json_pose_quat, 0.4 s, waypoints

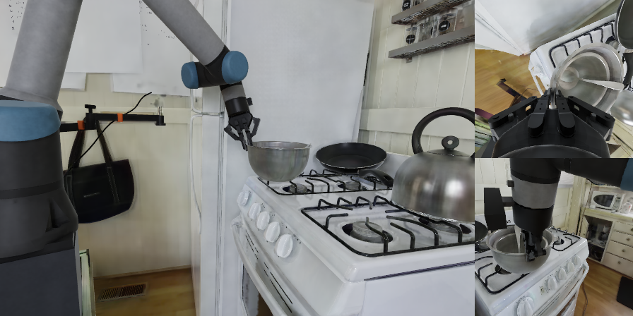R 561 146 135, 22 -21 -95, 70 -64 31, 8. Camera 96 -539 223, 52 84 -16, 85 -52 3
{"arm": {"position": [0.561, 0.146, 0.135], "rotation": [0.144, 0.904, 0.398, 0.057], "gripper": 0.008}}

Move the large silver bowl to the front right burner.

{"arm": {"position": [0.561, 0.131, 0.179], "rotation": [0.144, 0.904, 0.398, 0.058], "gripper": 0.000}}
